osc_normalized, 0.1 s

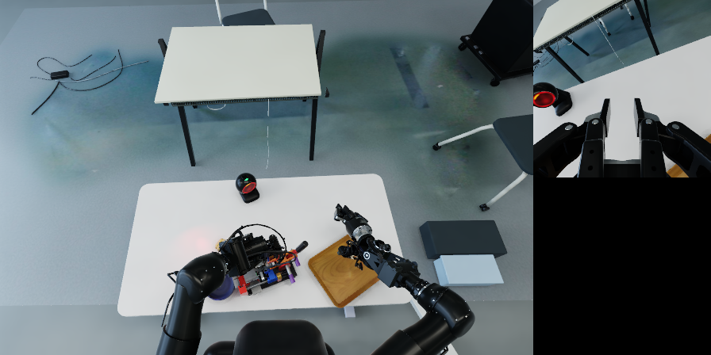R 532 -284 241, 82 19 -54, -6 -91 -41, 29. L 336 40 142, 0 0 -100, -94 -33 0, 40. Camera 79 -10 1292, 49 1 -87, -1 -100 -2

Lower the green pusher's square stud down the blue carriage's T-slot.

[0.000, 0.000, 0.000, 0.000, 0.000, 0.000, 0.31, -0.002, 0.000, -0.015, 0.000, 0.000, 0.000, 1.00]
